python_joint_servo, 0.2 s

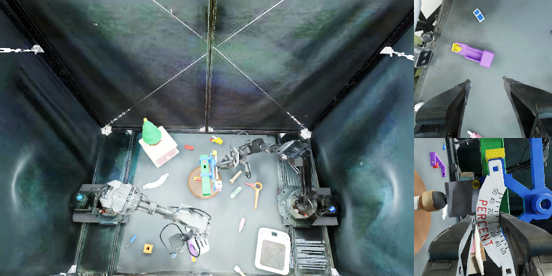R joints -50 30 28 98 89 128, 160 -50 151, -54 84 5, 11 2 99, 27. L joints -16 24 -17 -13 91 137, -165 53 161, -17 21 -96, 89 46 -5, 39. Camera -217 19 1256, 44 -1 -90, 1 -100 2
right.servo_j([-0.880, 0.521, 0.488, 1.709, 1.545, 2.226])
right.gripper.move(0.027)
left.servo_j([-0.278, 0.425, -0.295, -0.228, 1.592, 2.389])
left.gripper.move(0.039)

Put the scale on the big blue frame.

right.servo_j([-0.879, 0.516, 0.492, 1.717, 1.550, 2.235])
right.gripper.move(0.000)
left.gripper.move(0.040)
